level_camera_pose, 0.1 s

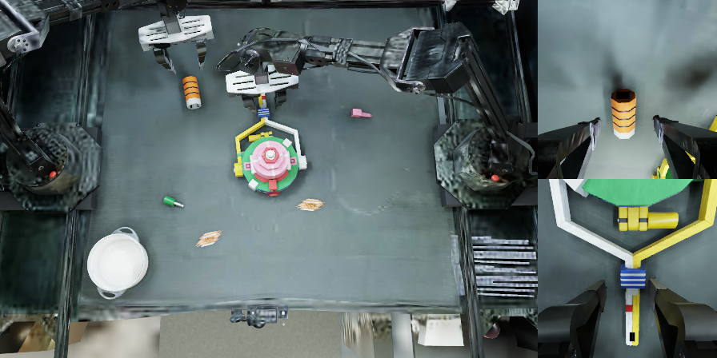R -7 959 405, 6 99 -12, -99 4 -11, 42. L -184 918 484, 8 97 -24, 98 -3 20, 52. Camera 990, 0 97 24, 100 0 0
R498740351506599488401504489042 L454729371508597476598497520052

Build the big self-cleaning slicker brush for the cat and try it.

R497736353502600506401503489042 L454732370507597477598497520056
